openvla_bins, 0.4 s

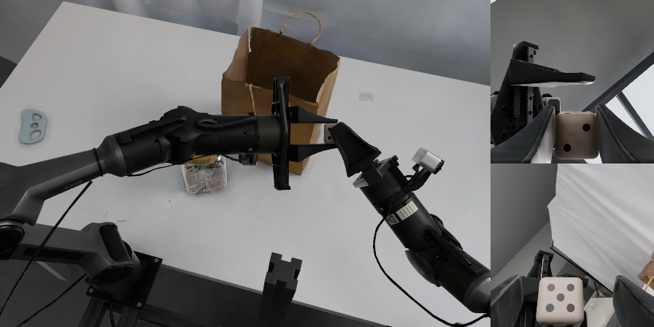R 145 -47 649, -59 -80 8, 25 -9 97, 66. L 122 -45 657, 97 -3 24, -1 -100 -9, 29. Camera 909, 1 -51 -86

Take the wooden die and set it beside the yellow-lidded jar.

128 127 127 126 128 127 22 128 128 128 128 128 128 0
